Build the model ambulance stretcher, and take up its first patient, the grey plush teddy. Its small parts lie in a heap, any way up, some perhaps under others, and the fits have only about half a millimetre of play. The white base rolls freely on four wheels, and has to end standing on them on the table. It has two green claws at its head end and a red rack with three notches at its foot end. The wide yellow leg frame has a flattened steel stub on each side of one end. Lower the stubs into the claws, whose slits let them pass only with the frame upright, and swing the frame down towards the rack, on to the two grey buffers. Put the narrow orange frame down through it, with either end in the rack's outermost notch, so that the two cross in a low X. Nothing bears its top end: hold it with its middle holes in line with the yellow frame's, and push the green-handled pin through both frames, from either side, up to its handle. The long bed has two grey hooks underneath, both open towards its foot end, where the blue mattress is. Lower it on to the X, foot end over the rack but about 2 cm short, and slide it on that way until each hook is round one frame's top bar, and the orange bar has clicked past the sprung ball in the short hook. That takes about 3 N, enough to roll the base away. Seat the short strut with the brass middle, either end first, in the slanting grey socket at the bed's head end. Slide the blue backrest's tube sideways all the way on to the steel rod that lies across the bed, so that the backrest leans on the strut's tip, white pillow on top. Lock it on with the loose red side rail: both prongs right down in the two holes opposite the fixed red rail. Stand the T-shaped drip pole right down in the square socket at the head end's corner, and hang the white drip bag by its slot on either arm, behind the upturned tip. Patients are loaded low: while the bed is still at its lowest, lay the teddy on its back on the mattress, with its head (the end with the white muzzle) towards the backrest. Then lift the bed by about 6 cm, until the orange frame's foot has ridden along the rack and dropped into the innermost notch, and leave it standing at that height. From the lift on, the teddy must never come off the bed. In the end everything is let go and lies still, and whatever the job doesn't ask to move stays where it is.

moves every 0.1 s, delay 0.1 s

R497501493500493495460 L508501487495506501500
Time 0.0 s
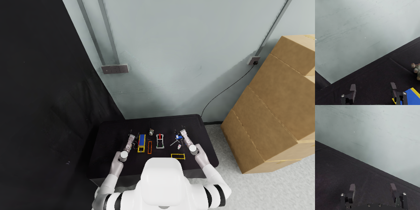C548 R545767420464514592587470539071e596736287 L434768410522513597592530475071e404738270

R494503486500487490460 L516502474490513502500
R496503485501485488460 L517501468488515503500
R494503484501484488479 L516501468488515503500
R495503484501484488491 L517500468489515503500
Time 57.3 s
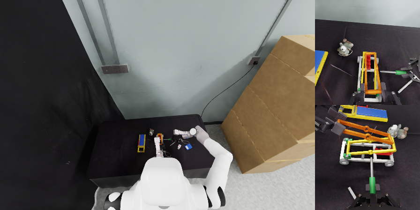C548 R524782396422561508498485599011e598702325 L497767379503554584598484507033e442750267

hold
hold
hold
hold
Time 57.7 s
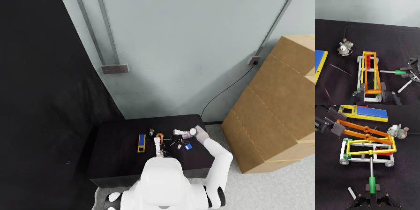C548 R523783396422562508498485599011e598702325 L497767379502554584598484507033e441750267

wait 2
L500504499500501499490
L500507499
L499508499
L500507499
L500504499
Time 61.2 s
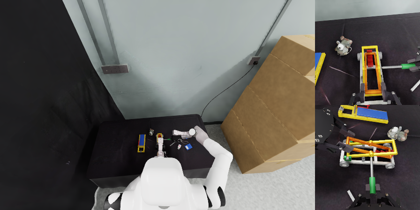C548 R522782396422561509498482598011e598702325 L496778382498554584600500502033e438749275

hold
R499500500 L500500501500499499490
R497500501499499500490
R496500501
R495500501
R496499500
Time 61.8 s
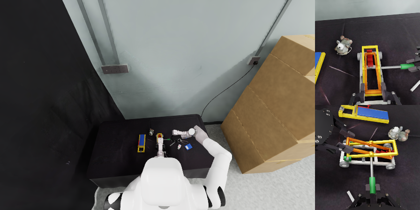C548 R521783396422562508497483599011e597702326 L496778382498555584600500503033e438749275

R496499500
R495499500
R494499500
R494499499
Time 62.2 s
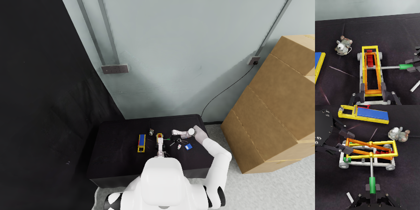C548 R520782396422562508497483599011e596702326 L496778383498555584600499503033e438749275

R495500499
R495500500
R495500500
R497500500
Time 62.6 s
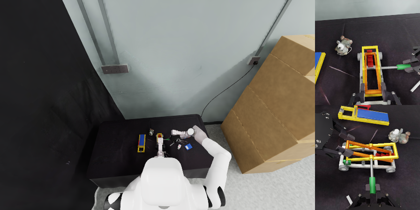C548 R518782396422562508497483599011e596703326 L496778383498555584600499503033e438749275

hold
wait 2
R495500500
R493500500
R491500499
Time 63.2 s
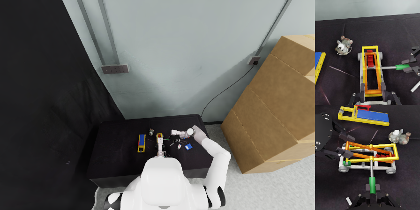C548 R517782396422562508497483599011e595703327 L496778383498555584600499503033e438749275

R492500499
R492499499
R492499499
R491500499
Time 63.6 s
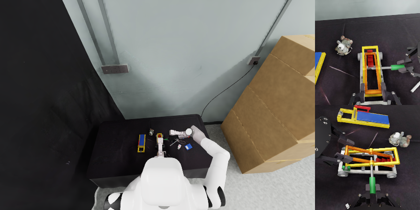C548 R514782396422562508497483599011e594703327 L496778383498555584600499503033e438749275

R491500499
R491500499
R491499499
R492499499
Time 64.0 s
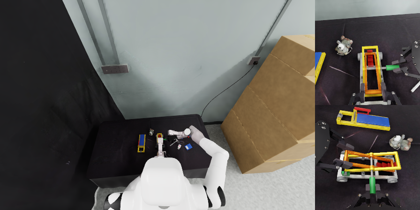C548 R511782396422562508497483599011e593703328 L496778383498555584600499503033e438749275

R492500499
R494500500
R494500500
R495500500
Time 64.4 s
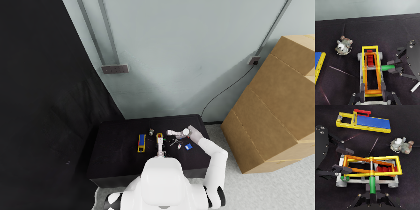C548 R508782396422562508497483599011e592703328 L496778383498555584600499503033e438749275

R496500500
R497500500
R497499500
R498499500
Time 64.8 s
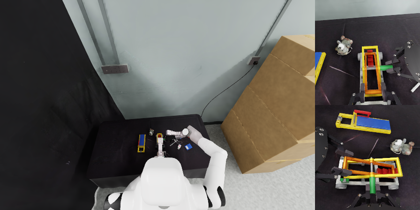C548 R507782396422562508497483599011e592704329 L496778383498555584600499503033e438749275

hold
hold
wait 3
L501500500500500500514
L501500500500500500509
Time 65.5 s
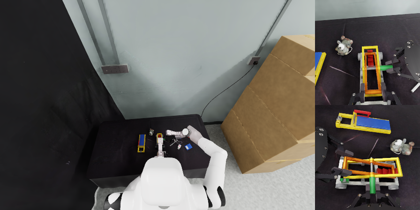C548 R507782396422562508497483599011e592704329 L496778383498554584600499503035e438749275

L500500500500500500506
hold
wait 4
L500496494
L500491487
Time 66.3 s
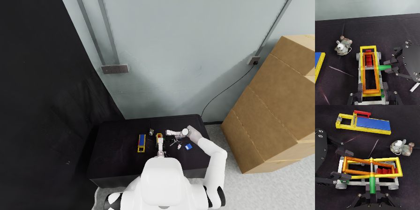C548 R507782396422562508497483599011e591704329 L496778382497554584600499503041e436749274

L498487485506506500500
L495485486511511500500
L490490490512513501500
L491491495513514501500
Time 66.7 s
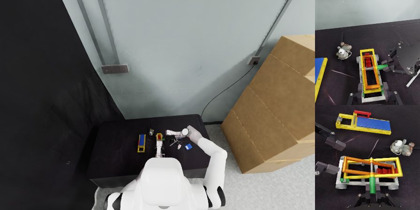C548 R507782396422562508497483599011e591704329 L495772378509543590600499490041e426747271

L489492498513514502500
L489493499513514502500
L488492500514514502500
L488493499513514502500
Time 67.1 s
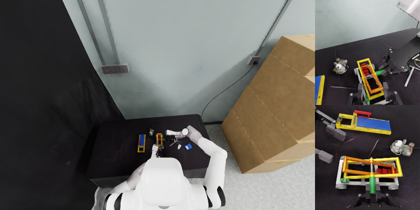C548 R507782396422562508497483599011e591704329 L492767377529524593595503470041e409741269

L488496499512514503500
L488496500512514504500
L487497500512514504500
L487497501512514505500
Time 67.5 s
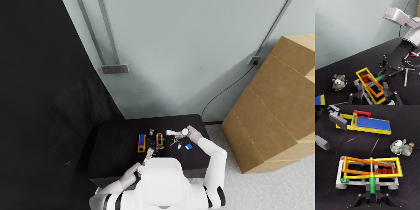C548 R507782396422562508497483599011e591704329 L488764377548508587586513451041e399734270

L488498501511514506500
L488498501511514506500
L488499501511514507500
L488500501510514508500
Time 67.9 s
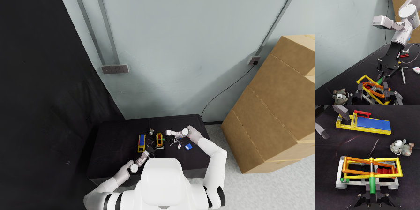C548 R507782396422562508497483599011e591704329 L484763376566499575572529437041e394729273

L489499502510514508500
L489500502510514508500
L489500502510514508500
L489500502510514509500
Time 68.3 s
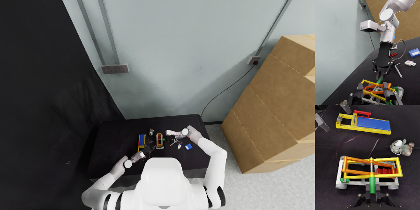C548 R507782396422562508497483599011e591704329 L481762375581496558554545429041e392726278

L489501503510514510500
L489500503509514510500
L490500503509513510500
L491500502509513511500
